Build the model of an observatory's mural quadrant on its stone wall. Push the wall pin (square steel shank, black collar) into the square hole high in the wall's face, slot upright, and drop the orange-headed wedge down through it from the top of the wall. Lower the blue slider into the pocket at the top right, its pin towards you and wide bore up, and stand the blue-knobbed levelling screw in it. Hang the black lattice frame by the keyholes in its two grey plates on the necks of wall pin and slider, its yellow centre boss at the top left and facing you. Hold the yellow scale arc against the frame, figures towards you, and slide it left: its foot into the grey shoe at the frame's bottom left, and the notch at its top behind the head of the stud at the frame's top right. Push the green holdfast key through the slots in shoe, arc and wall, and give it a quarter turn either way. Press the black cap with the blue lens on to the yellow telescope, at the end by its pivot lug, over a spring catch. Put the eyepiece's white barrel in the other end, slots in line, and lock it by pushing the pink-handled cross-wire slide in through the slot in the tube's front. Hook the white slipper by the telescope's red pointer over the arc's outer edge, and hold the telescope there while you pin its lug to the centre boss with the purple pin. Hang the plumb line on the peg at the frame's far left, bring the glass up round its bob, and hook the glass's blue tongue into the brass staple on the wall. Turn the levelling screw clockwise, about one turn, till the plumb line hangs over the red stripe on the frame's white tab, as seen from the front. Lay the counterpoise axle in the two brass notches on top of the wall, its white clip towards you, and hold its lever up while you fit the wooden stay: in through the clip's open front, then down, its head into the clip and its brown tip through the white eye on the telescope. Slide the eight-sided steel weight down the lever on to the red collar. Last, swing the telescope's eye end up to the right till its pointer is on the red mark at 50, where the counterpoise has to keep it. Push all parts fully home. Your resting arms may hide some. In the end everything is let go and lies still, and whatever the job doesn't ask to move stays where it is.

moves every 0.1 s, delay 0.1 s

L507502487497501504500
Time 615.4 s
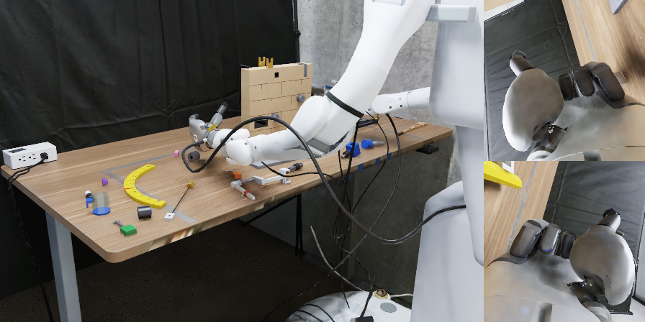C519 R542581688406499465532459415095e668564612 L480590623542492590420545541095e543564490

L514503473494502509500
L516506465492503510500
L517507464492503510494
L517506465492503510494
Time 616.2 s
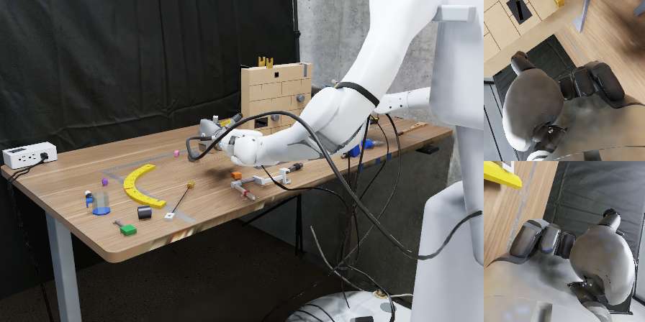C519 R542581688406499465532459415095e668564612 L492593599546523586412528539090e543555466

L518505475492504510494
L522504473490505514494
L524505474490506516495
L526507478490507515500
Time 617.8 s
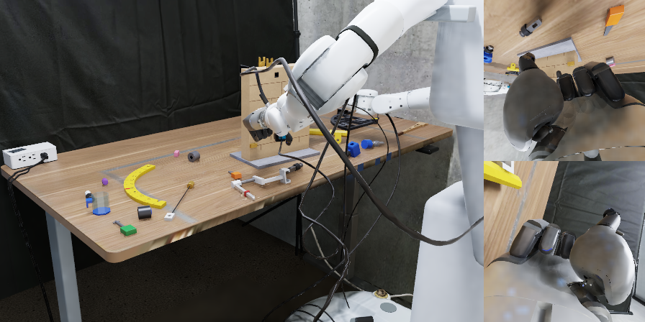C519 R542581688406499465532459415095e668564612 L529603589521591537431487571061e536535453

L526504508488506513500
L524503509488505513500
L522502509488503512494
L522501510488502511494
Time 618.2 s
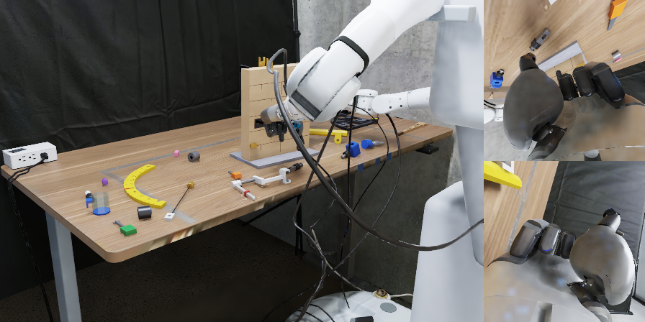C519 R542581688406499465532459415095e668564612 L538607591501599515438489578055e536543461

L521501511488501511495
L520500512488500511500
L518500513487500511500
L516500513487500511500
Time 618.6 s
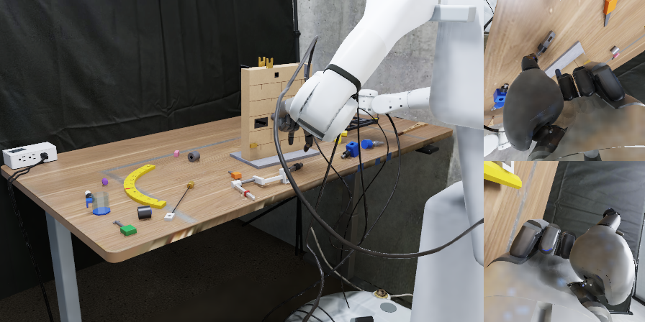C519 R542581688406499465532459415095e668564612 L543607593485599497439493579050e538554471

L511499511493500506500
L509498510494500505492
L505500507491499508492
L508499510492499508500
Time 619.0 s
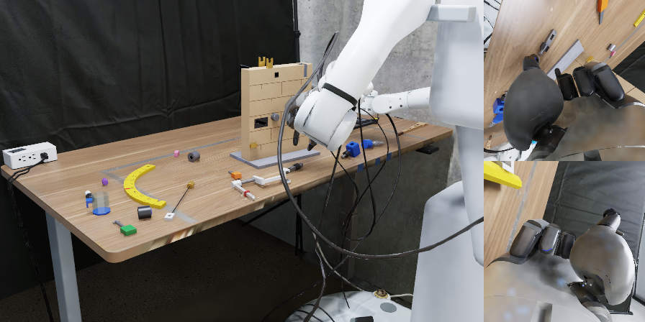C519 R542581688406499465532459415095e668564612 L546607596474595484439497579042e542562484

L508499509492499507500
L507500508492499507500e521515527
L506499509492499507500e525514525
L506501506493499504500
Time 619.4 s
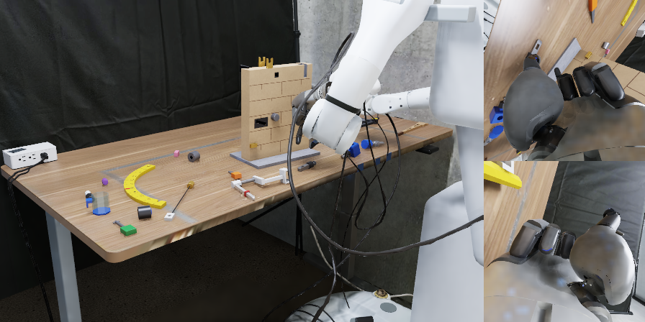C519 R542581688406499465532459415095e668564612 L548607598464589473438499578042e548567494

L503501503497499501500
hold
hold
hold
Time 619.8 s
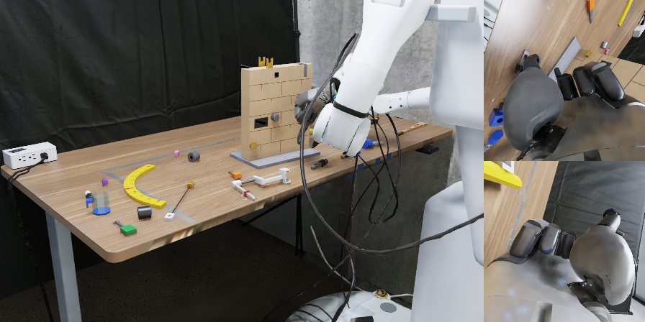C519 R542581688406499465532459415095e668564612 L549607599463588470437500578042e553570497

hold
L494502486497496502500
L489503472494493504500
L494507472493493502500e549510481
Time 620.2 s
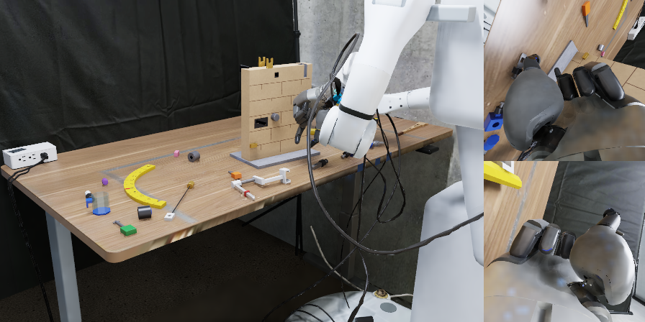C519 R542581688406499465532459415095e668564612 L546607595461585466434500575042e559571494

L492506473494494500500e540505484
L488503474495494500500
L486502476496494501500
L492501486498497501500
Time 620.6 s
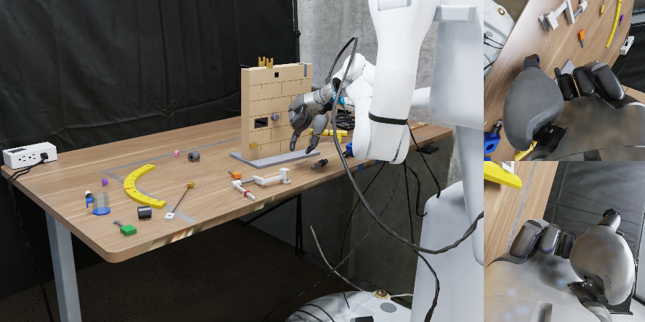C519 R542581688406499465532459415095e668564612 L541608585463582456428504569042e572573488

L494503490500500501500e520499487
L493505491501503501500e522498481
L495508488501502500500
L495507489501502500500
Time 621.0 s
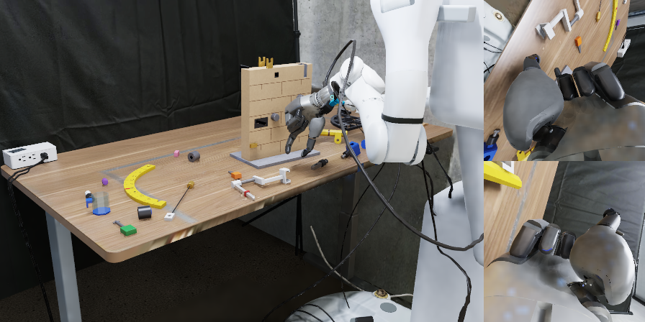C519 R542581688406499465532459415095e668564612 L539610582461582458429502571042e578573483

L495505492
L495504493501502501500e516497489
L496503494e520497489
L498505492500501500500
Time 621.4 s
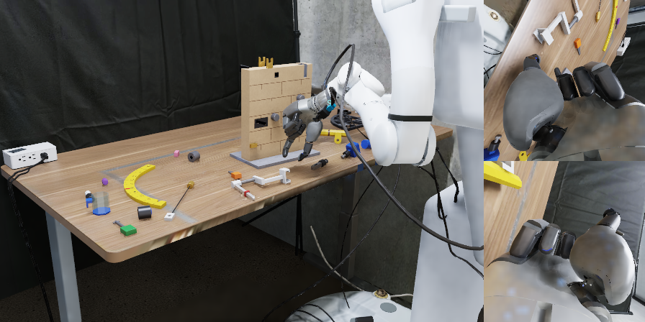C519 R542581688406499465532459415095e668564612 L537612579459582460431501573042e580571478

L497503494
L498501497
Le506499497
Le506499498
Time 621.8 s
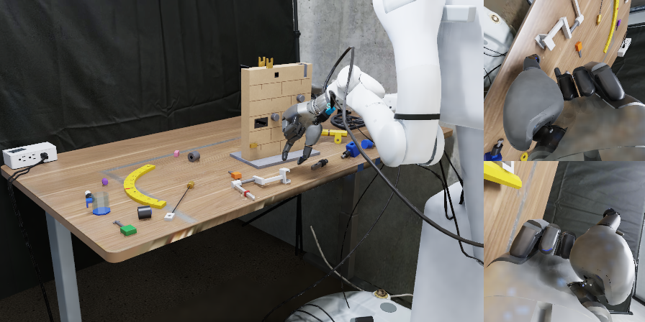C519 R542581688406499465532459415095e668564612 L536613578458581460432501573042e582571476

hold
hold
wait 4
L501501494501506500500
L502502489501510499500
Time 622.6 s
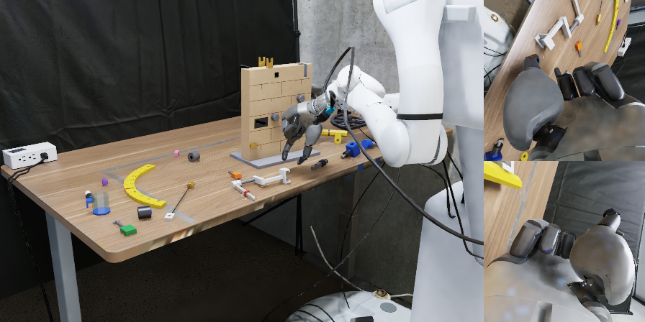C519 R542581688406499465532459415095e668564612 L537612578457582463435500576042e582570474

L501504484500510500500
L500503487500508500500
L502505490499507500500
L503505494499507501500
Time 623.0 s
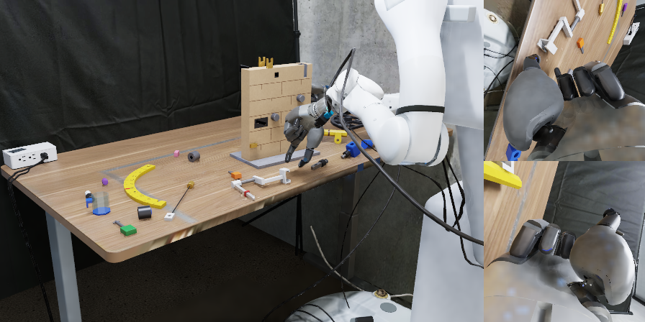C519 R542581688406499465532459415095e668564612 L537614573453583470446500584042e578565464

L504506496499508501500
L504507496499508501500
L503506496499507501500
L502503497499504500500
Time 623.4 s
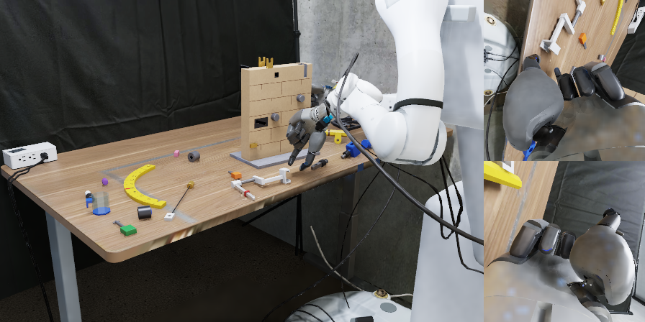C519 R542581688406499465532459415095e668564612 L539616573449582474454500589042e575563460

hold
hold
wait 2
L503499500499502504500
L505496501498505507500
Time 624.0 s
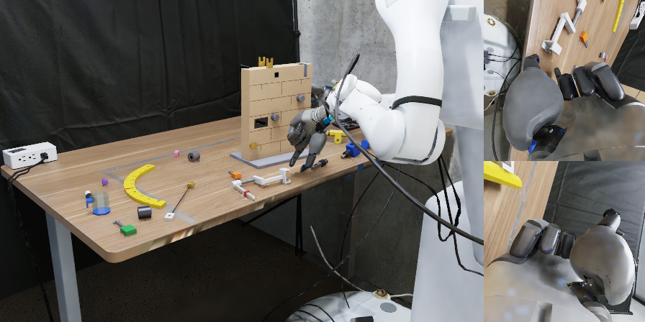C519 R542581688406499465532459415095e668564612 L538615572446580474455499589042e574563459

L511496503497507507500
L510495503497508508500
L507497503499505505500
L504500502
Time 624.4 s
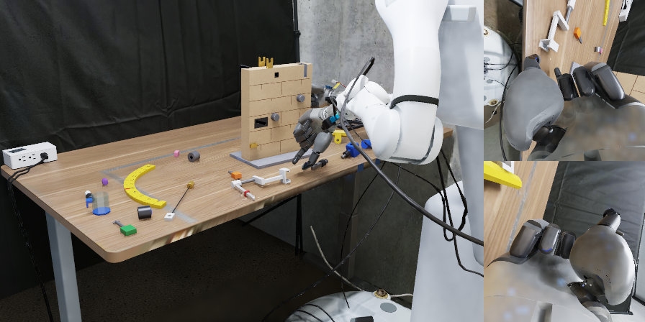C519 R542581688406499465532459415095e668564612 L541614573437574476463499593042e573562459

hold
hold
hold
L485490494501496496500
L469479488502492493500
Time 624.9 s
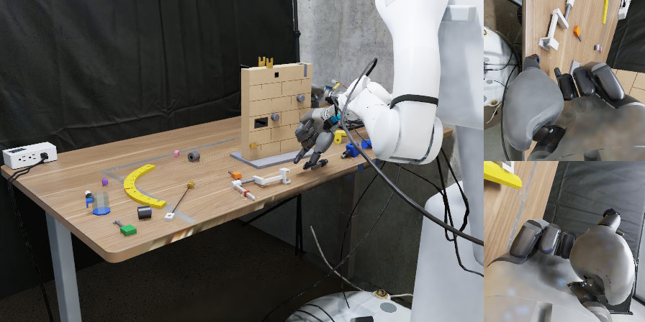C519 R542581688406499465532459415095e668564612 L542614572440576476463500593042e572562458

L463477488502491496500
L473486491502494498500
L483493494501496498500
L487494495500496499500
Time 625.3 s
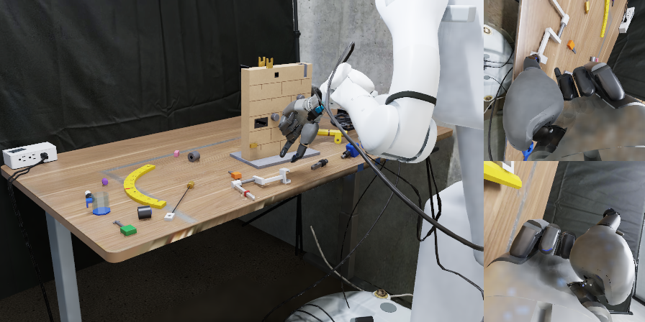C519 R542581688406499465532459415095e668564612 L531607569447580473454500589042e569561457

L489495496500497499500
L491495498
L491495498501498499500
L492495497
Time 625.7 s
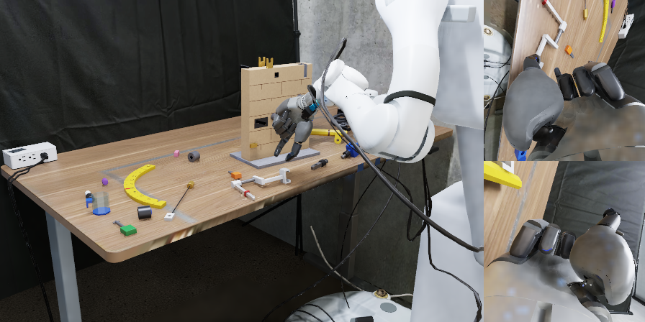C519 R542581688406499465532459415095e668564612 L528606568449581472452500588042e568560457

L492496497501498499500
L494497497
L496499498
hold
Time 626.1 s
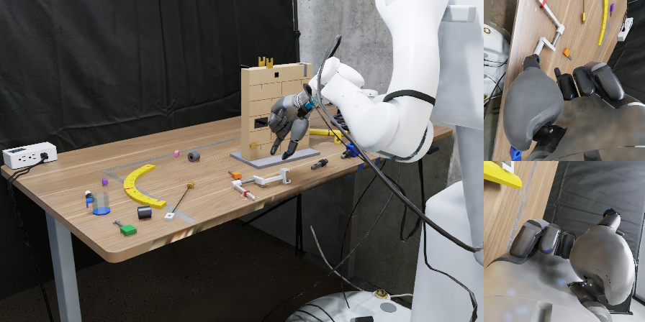C519 R542581688406499465532459415095e668564612 L525605567450582471450500587042e567560458

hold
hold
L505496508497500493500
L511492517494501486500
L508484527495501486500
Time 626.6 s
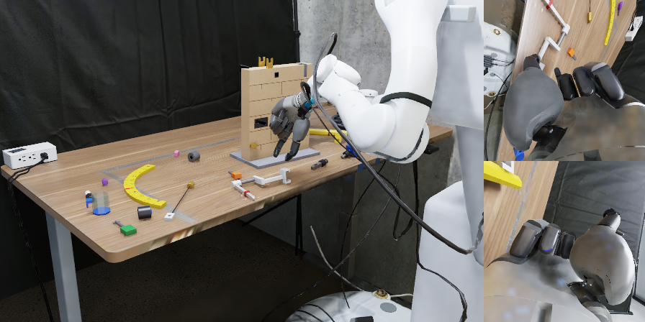C519 R542581688406499465532459415095e668564612 L529605568460585466451511587042e565563463

L508483530496501486500
L515491531497497488500
L519498532499492492500
L518501523500494495500
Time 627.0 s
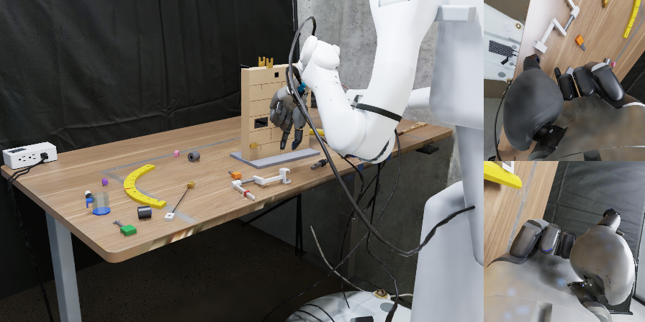C519 R542581688406499465532459415095e668564612 L537602580479590461449524583042e552566480

L512511517500496501500e450479514
L511519521502496505500e493501517
L518522524503497503500
L525519524504499502500
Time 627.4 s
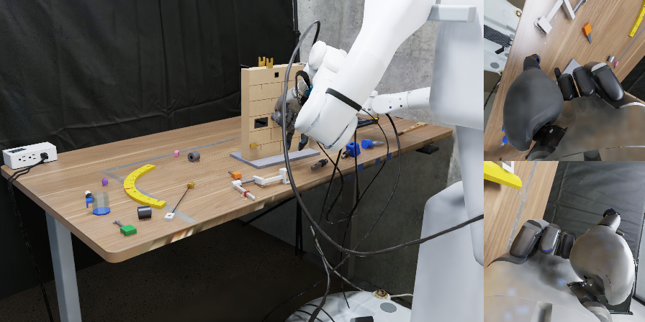C519 R542581688406499465532459415095e668564612 L540608587478590462443519580042e544564486

L527514526505500503500
L528512524504500502500
L532508521503500503500
L533503520504500504500
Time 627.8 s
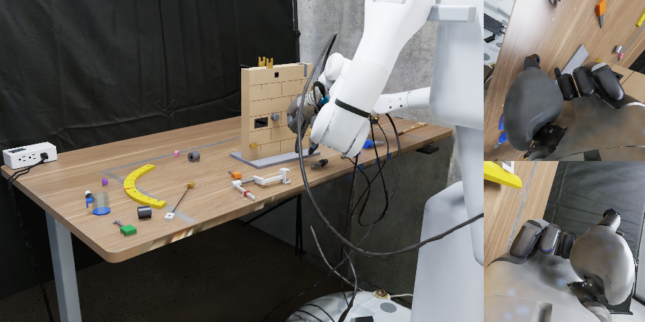C519 R542581688406499465532459415095e668564612 L548612596472591468441511580042e553569492

L534502519503500503500e539513513
L523503511e534510507
L521502507501499501500
L516500507502498502500
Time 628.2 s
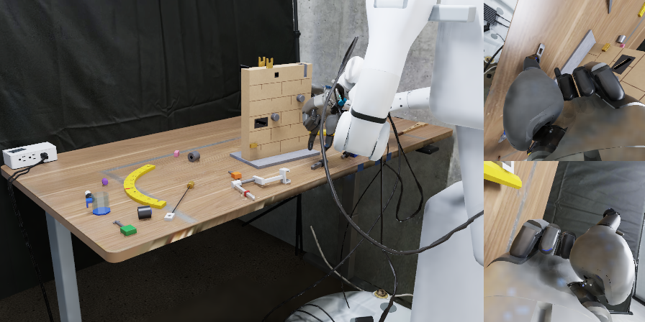C519 R542581688406499465532459415095e668564612 L557612602468590471440505580042e565573496

L520500507502500501500
L516500505501500501500e529503500
L513500505501500501500e532503499
L512502502500499500500
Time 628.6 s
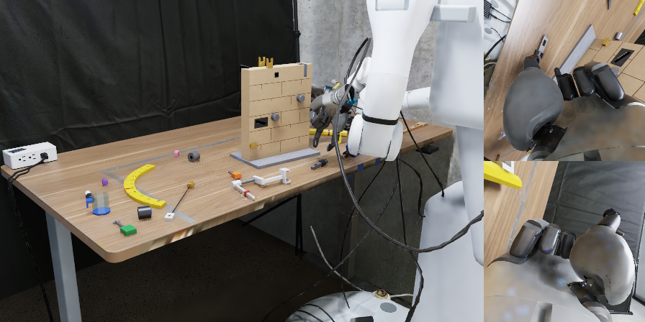C519 R542581688406499465532459415095e668564612 L563611605466590473440501580042e572574498

L509502502
L509500503501500501500e522500499
L509499503e527500498
L509502501
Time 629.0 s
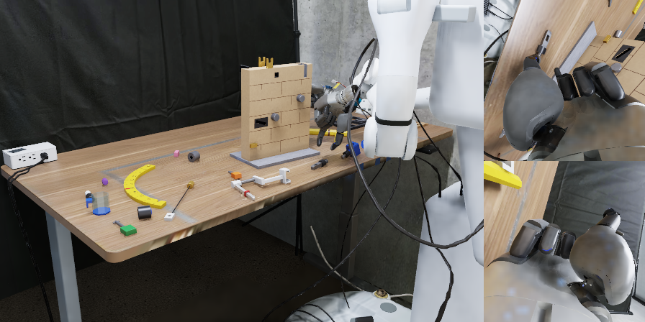C519 R542581688406499465532459415095e668564612 L566611606465590474439499579042e580574497

L504502500
L501500501e507500500
Le506500500
hold
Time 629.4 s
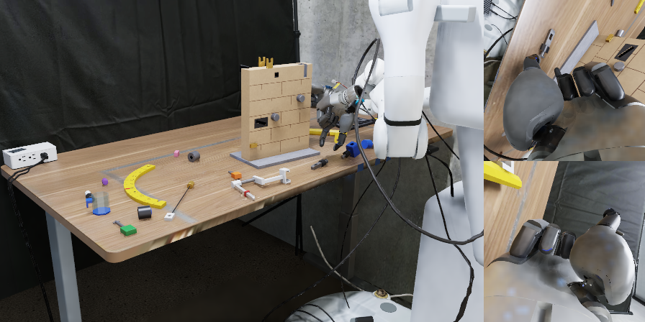C519 R542581688406499465532459415095e668564612 L567611606465590474439500579042e584574497

hold
hold
L497511496
L494520493501501501500
L493521490
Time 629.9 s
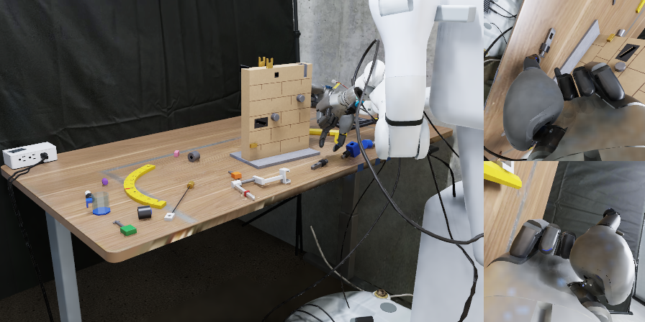C519 R542581688406499465532459415095e668564612 L566614606464590475440498580042e584574495

L495517491e507499488
L495514494e509499491
L497512494
L497510496
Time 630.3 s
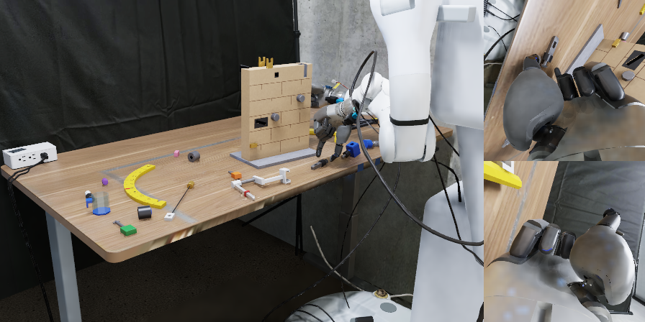C519 R542581688406499465532459415095e668564612 L564620603464590475440498580042e585574491

L497508497
L497508497
L497508497
L497506497
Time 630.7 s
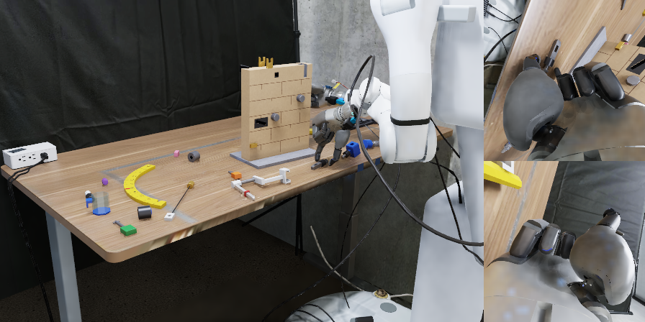C519 R542581688406499465532459415095e668564612 L563623603464590475440498580042e585574490

L498504498
hold
L501502501500501499479
L502503502500501499479
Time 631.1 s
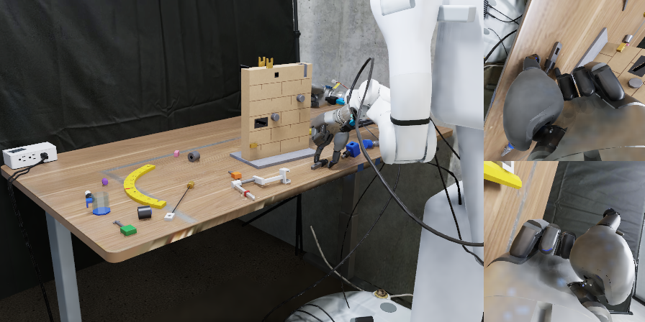C519 R542581688406499465532459415095e668564612 L563624602465590475440499580024e585573490

L500502502500500500474e506500501
L500501501500500501481e507500501
L501500500500500500485
L501500500500500500485
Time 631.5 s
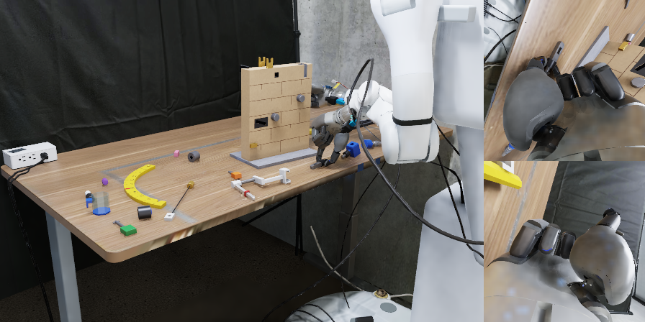C519 R542581688406499465532459415095e668564612 L563625603464590475440499580017e586573490

L500500500500500500486
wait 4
L500490500
L500480500
L499473501
L499472502
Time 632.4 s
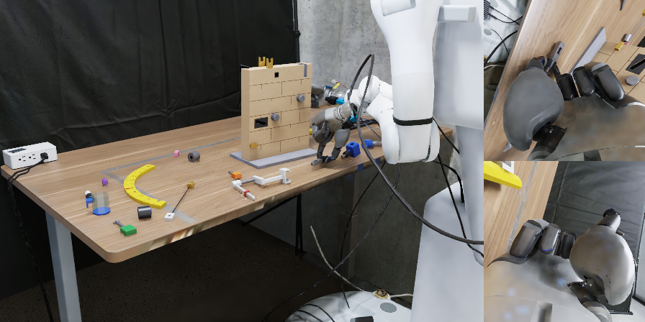C519 R542581688406499465532459415095e668564612 L563619602464590474440500580017e586573490

L500482503
L501492503e505500502
L501499501e506499501
hold
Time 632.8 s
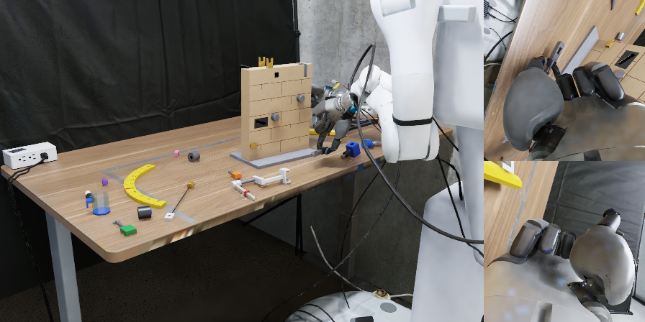C519 R542581688406499465532459415095e668564612 L563615603464590475441499580017e587573491

hold
L499497505501502501490e497500501
L499490517503508504490e486502503
L500481532507517507490e470502506
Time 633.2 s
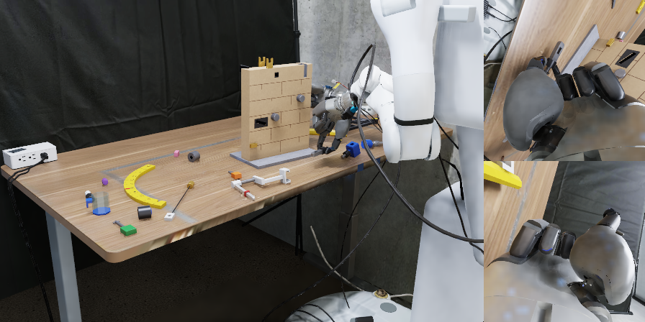C519 R542581688406499465532459415095e668564612 L563613607460589480447495585017e581574492

L502472544510525511490e455501508
L506467549510531514490e442498511
L513466547510537516490e432491514
L518468539508541517490e424483514
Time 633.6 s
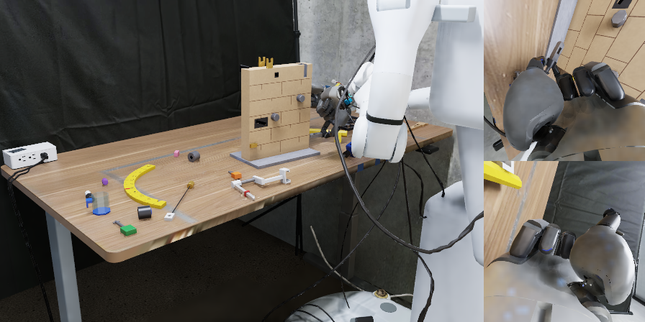C519 R542581688406499465532459415095e668564612 L570602625444582516494477597017e560570495

L520476524505542517490e421473514
L519484507502543516490e421463511
L513493488498541514490e425453507
L503499472493537512490e432446504
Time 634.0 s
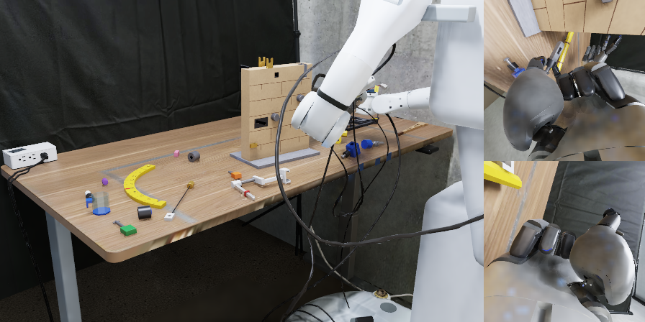C519 R542581688406499465532459415095e668564612 L579597626450573547548479585017e535559498

L494501460490533509490e441442499
L487499452489528506490e451441494
L482496448488522504490e462444489
L481493450489517502490e472450488
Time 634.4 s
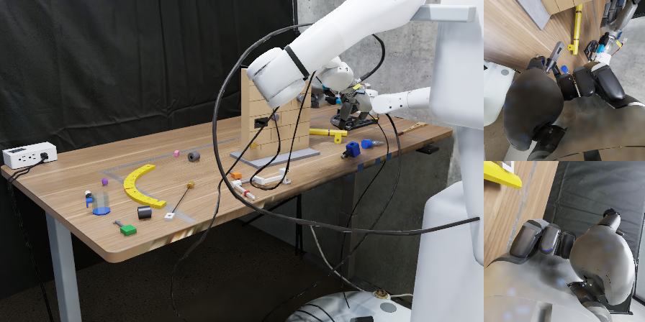C519 R542581688406499465532459415095e668564612 L577598604468579552582495558017e514537496

L484490457491513501490e481458487
L487490467492508500490e488469490
L492493481495504500490e493481494
L495497493e497492497
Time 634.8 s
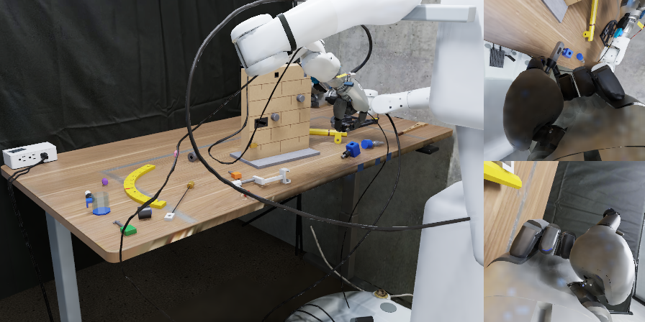C519 R542581688406499465532459415095e668564612 L574595592473584547587500549017e509526493

L499499498
hold
hold
hold
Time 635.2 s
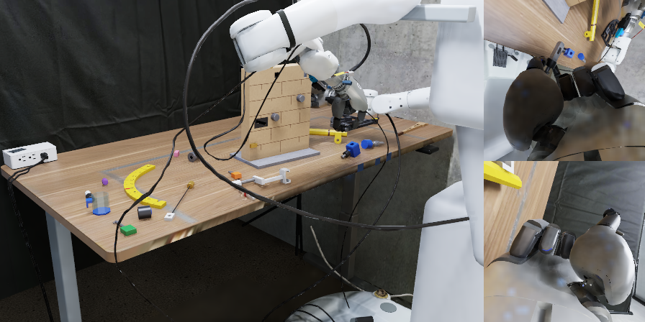C519 R542581688406499465532459415095e668564612 L573595592473584547587500549017e508523493

L485486506
L470472513
L456464522
L455463522
L457464521
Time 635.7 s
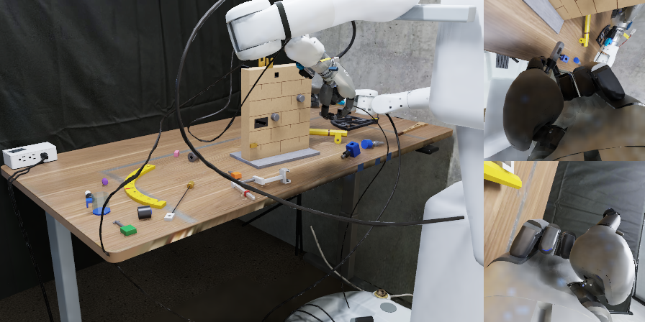C519 R542581688406499465532459415095e668564612 L561583597474585546588500548017e506517495

L458463521
L459463521
L459462521
L459462521
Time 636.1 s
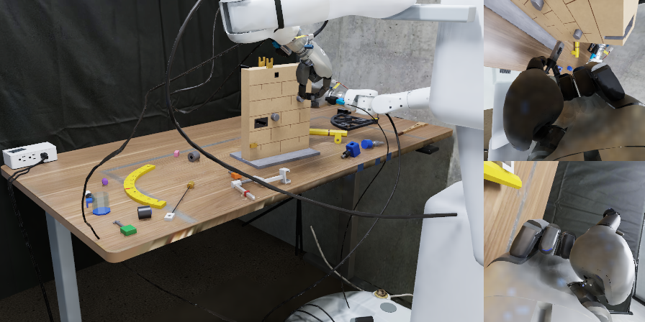C519 R542581688406499465532459415095e668564612 L546570603474585546588500548017e504510500

L459462521
L475476514
L491490507e499490503
Le499494499
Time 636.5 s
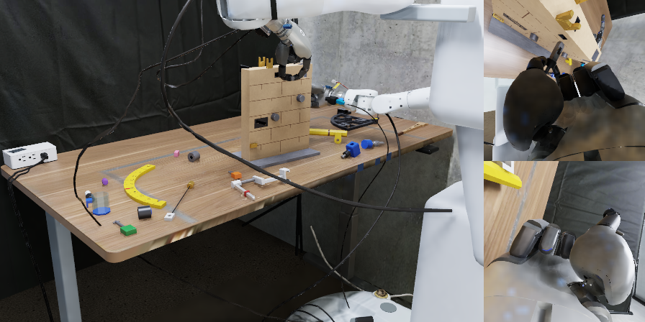C519 R542581688406499465532459415095e668564612 L536560609473584547587500549017e502505504

hold
hold
hold
hold
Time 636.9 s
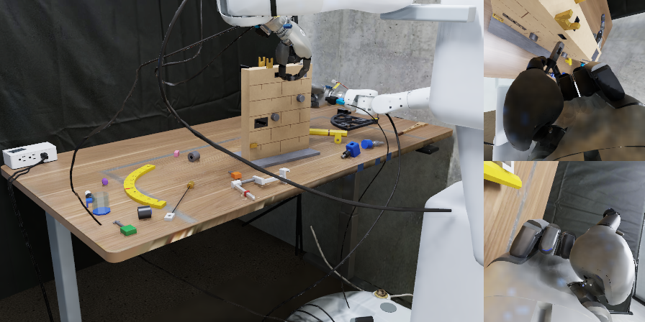C519 R542581688406499465532459415095e668564612 L535561609473584547587500549017e502504504

L500500501500496498490
L499500501499492496490
L498502500498494497490
L498503499
L498502500
